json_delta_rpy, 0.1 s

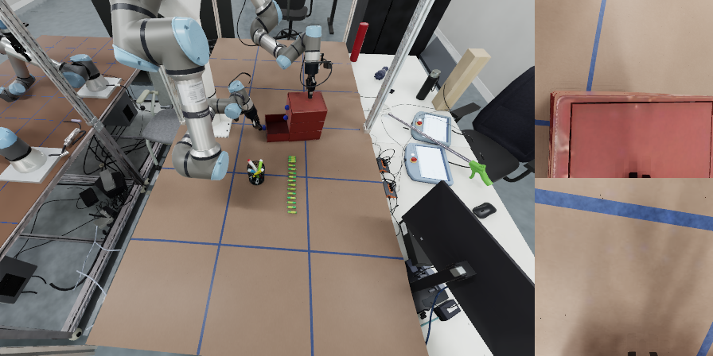R 316 -76 42, 38 6 -92, -15 99 0, 16. L 597 -12 232, 6 -42 -90, 14 -89 43, 8. Camera 431 -1133 1009, -4 58 -82, 100 6 0

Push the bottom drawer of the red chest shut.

{"right": {"position": {"x": 5.8, "y": 1.1, "z": 0.1}, "rotation": {"roll": 0.2, "pitch": -1.0, "yaw": 0.0}}}
